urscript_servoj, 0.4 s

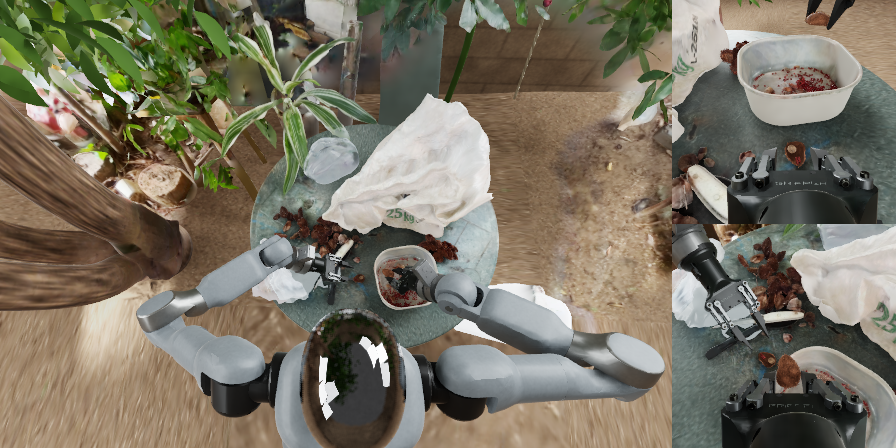R joints -18 8 -45 142 81 -42 19, 317 -132 171, 41 42 -81, 71 -70 -1, 30. L joints 35 -39 34 -101 -28 16 43, 352 -14 58, -2 -79 -61, -100 1 1, 41. Camera -19 13 1313, 41 2 -91, 2 -100 -2
servoj([-0.3141, 0.1430, -0.7870, 2.4801, 1.4188, -0.7248, 0.3360]) # right
rq_move(180) # right
servoj([0.6104, -0.6725, 0.5903, -1.7681, -0.4859, 0.2784, 0.7446]) # left
rq_move(152) # left

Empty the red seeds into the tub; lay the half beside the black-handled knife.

servoj([-0.2339, 0.3876, -0.9757, 2.4574, 1.4638, -0.7248, 0.5712]) # right
rq_move(196) # right
servoj([0.6089, -0.5365, 0.5258, -1.8105, -0.5666, 0.2362, 0.7874]) # left
rq_move(150) # left
